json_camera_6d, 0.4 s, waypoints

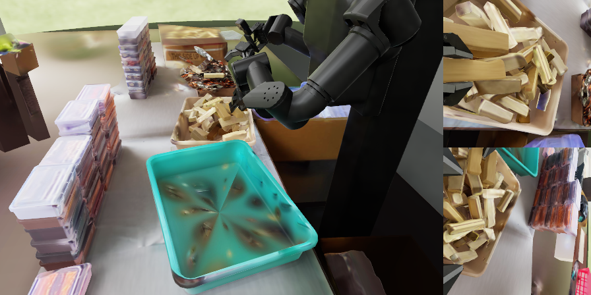R 39 -378 1336, -70 72 -4, -50 -45 74, 107. L 61 -162 1213, -30 37 88, 92 -12 37, 33. Camera 688, 0 -84 -54
{"right": {"position": [0.039, -0.378, 1.336], "rotation": [-0.509, -0.533, -0.676, -0.503, -0.452, 0.736], "gripper": 0.107}, "left": {"position": [0.061, -0.162, 1.213], "rotation": [-0.239, -0.923, 0.303, 0.923, -0.118, 0.367], "gripper": 0.033}}

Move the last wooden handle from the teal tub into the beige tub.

{"right": {"position": [0.039, -0.378, 1.336], "rotation": [-0.509, -0.533, -0.676, -0.503, -0.452, 0.736], "gripper": 0.107}, "left": {"position": [0.060, -0.164, 1.213], "rotation": [-0.236, -0.924, 0.301, 0.922, -0.116, 0.369], "gripper": 0.046}}
